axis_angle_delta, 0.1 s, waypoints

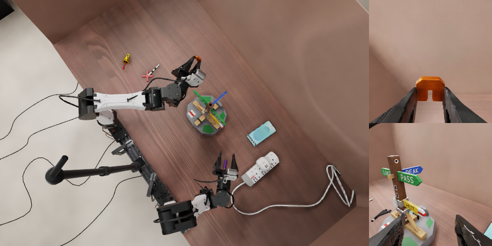R 350 -210 219, 68 73 5, 73 -68 -8, 50. L 444 162 398, 90 43 -1, 36 -78 -50, 27. Camera 181 -132 1406, 8 12 -99, 81 -58 0

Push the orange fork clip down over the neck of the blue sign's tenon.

right position: 0.0 0.0 0.0; rotation: 0.54 0.78 -0.30 0.4; gripper: 5.0
left position: -0.9 -3.0 -4.0; rotation: -0.69 0.68 0.23 1.7; gripper: 1.7
